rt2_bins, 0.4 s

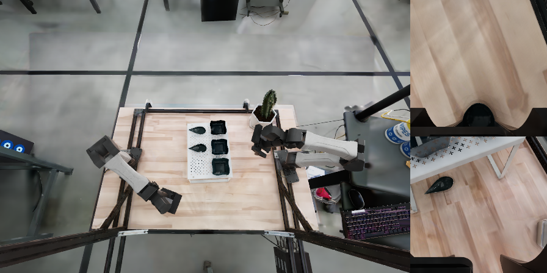R 69 -267 137, 18 50 -85, 94 -33 0, 72. L -197 242 18, -12 -32 -94, -94 34 0, 46. Camera -252 24 1051, 39 0 -92, 2 -100 0

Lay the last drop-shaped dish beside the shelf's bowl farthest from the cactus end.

0 128 128 128 128 128 128 2 138 127 185 132 125 132 137
